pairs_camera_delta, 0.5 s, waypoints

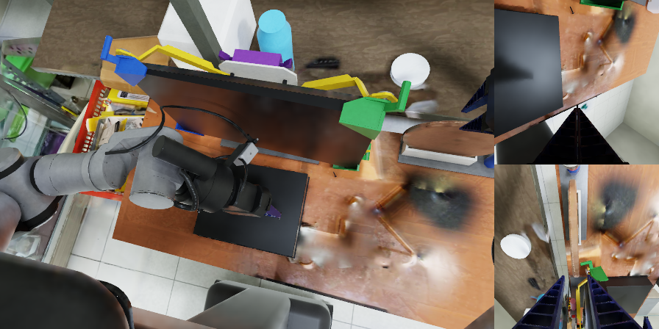R 396 -82 602, 3 21 98, -23 95 -20, 33. L 61 103 693, 73 32 60, 65 -5 -76, 3. Camera 854, -20 -25 -95

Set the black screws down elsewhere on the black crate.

R: position x=+0 y=+0 z=+0 grip=+1 | L: position x=+68 y=+38 z=+0 rotation rx=+20.8 ry=+12.6 rz=+22.2 grip=-3
